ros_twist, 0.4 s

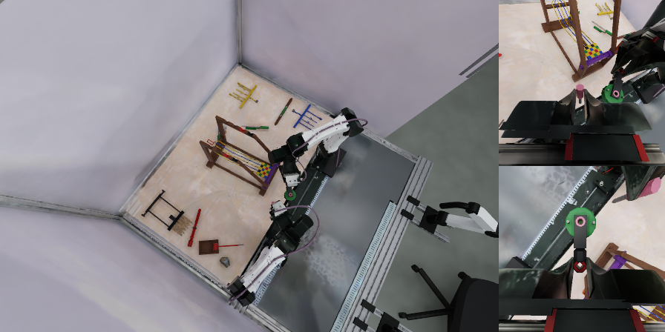R 102 -22 160, -45 54 -71, 78 63 -1, 25. L 100 120 193, 79 -48 -37, -46 -87 17, 14. Camera 128 300 1298, 15 -24 -96, -84 -54 1

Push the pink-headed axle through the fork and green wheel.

right_twist: {linear: {x: 0.000, y: 0.000, z: 0.000}, angular: {x: 0.00, y: 0.00, z: 0.00}}
right_gripper: {position: 0.000}
left_twist: {linear: {x: -0.081, y: -0.048, z: 0.072}, angular: {x: -0.09, y: -0.31, z: -0.58}}
left_gripper: {position: 0.000}
